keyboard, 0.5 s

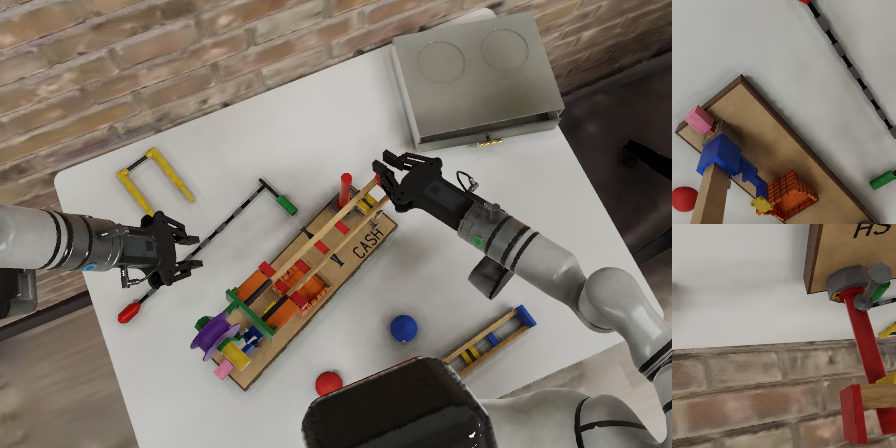R 67 811 316, -74 26 62, -67 -15 -73, 14. L -184 784 186, 45 88 15, -18 -8 98, 24. Camera 990, 0 96 27, 100 0 0

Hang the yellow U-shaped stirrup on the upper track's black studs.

L> a29 f73 w35 i11 e27 j24 x1
